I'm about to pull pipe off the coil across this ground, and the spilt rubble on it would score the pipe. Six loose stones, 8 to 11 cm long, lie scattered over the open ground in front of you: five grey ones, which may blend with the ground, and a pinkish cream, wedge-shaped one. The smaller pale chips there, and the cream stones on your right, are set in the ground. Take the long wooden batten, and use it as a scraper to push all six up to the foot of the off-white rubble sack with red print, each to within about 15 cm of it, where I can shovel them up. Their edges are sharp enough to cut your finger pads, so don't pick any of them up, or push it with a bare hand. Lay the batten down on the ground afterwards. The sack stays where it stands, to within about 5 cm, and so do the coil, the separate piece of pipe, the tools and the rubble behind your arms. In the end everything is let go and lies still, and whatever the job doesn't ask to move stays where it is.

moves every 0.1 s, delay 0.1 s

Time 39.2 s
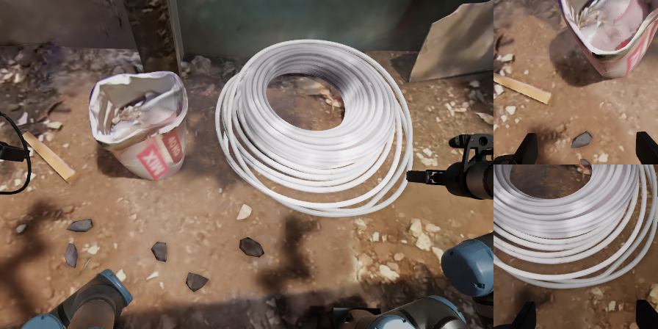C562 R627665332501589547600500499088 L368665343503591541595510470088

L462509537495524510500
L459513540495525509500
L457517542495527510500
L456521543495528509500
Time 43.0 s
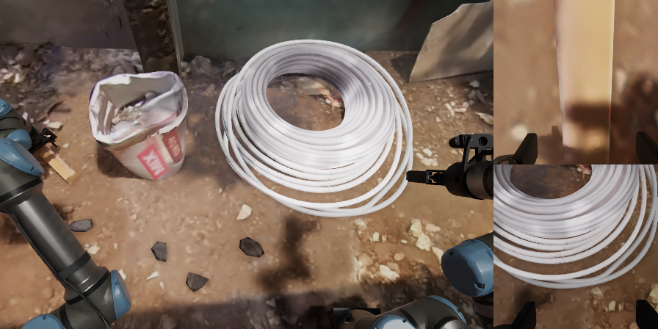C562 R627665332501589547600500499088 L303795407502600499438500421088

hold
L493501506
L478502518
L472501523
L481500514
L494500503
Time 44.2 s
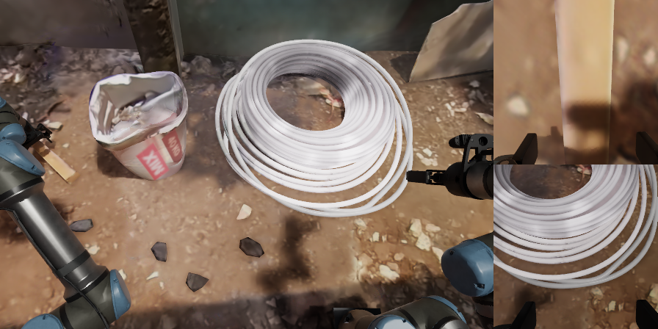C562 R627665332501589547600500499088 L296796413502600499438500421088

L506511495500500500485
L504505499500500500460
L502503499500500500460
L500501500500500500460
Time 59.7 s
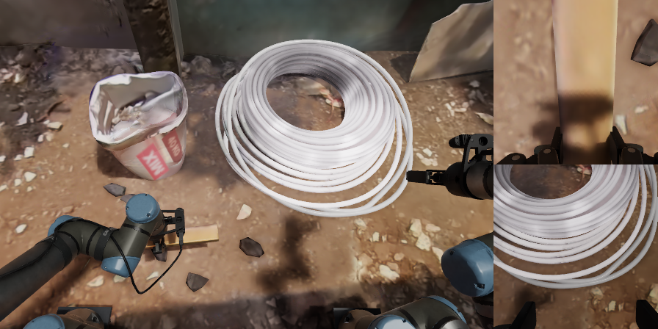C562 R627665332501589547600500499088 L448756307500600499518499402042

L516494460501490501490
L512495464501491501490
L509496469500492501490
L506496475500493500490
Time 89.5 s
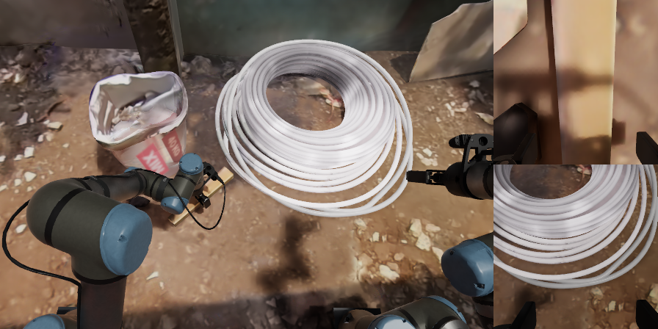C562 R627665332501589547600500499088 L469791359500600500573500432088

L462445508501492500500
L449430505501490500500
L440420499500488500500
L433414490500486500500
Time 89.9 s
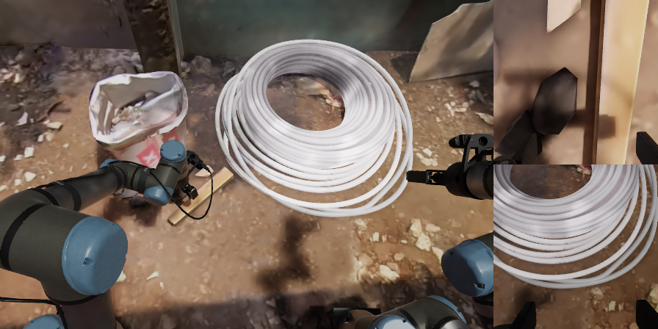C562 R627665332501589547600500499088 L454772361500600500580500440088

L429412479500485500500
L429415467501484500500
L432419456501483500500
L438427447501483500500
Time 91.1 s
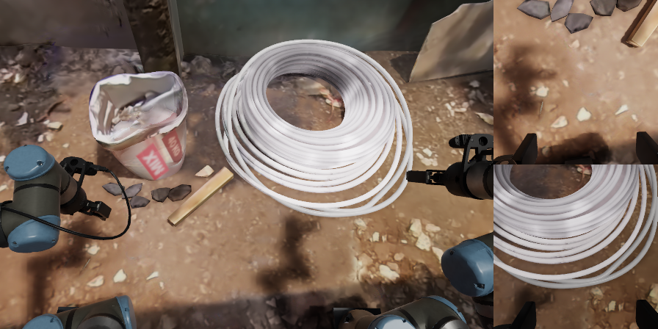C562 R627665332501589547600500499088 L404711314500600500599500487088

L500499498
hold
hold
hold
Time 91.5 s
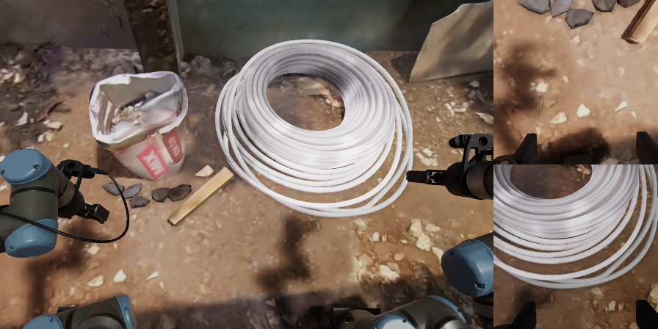C562 R627665332501589547600500499088 L404711312500600499599500487088

hold
hold
hold
hold
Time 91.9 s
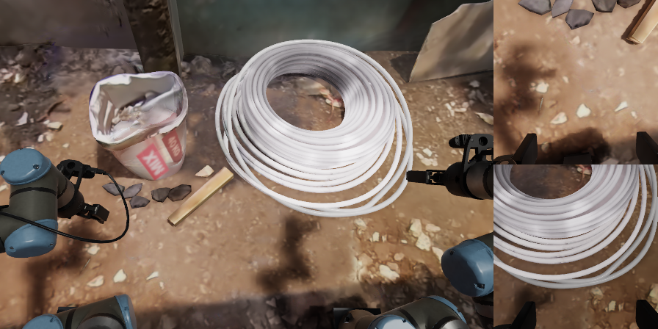C562 R627665332501589547600500499088 L404710312500600499599500487088

hold
hold
hold
hold
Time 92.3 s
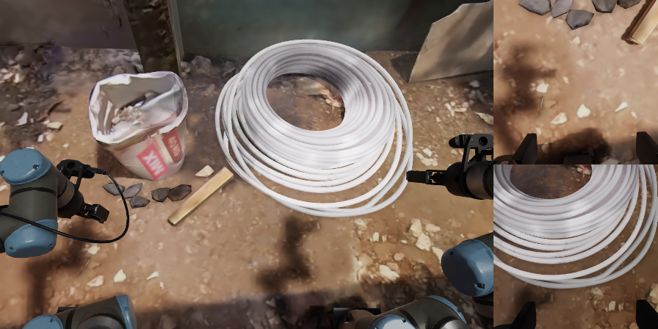C562 R627665332501589547600500499088 L404710312500600500599500487088

hold
hold
hold
hold
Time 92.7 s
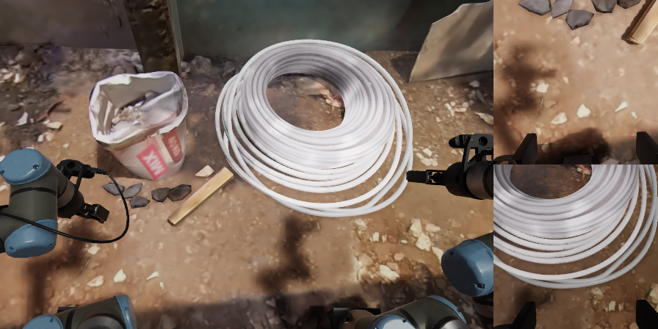C562 R627665332501589547600500499088 L404710312500600500599500487088

done
